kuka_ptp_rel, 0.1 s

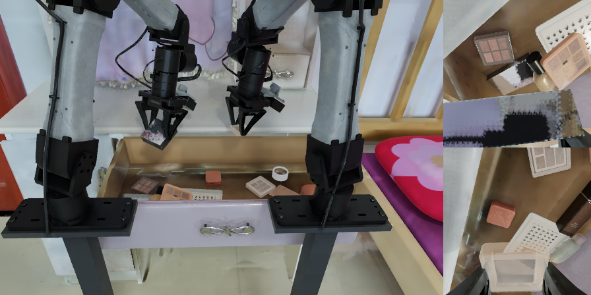R joints 21 101 64 -53 -11 88, 268 -92 32, -8 17 -98, -92 -40 0, 41. L joints -26 113 76 -70 -2 11, 257 109 27, -25 16 -95, -61 -79 3, 64. Camera -411 -3 413, 84 -5 -55, -5 -100 3

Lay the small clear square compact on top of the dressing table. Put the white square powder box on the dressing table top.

R: PTP_REL {A1 -0.06, A2 1.02, A3 1.69, A4 -0.52, A5 0.00, A6 1.09}
R: GRIP(31.0)
L: PTP_REL {A1 0.76, A2 0.73, A3 1.68, A4 -1.14, A5 -1.45, A6 2.93}
L: GRIP(53.5)
